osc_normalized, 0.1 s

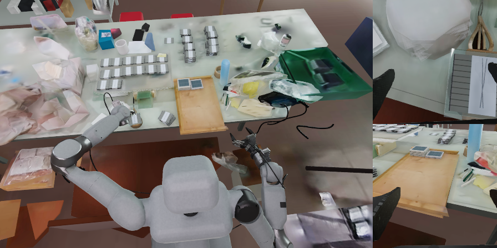R 421 -317 183, 92 29 -25, 30 -95 1, 100. L 643 371 68, 47 18 -87, 34 -94 -1, 100. Camera -122 16 1236, 50 -3 -86, -8 -100 -1

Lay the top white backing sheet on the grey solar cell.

[0.000, 0.000, 0.000, 0.000, 0.000, 0.000, -1.00, 0.005, 0.081, 0.000, -0.003, 0.002, 0.070, -0.99]
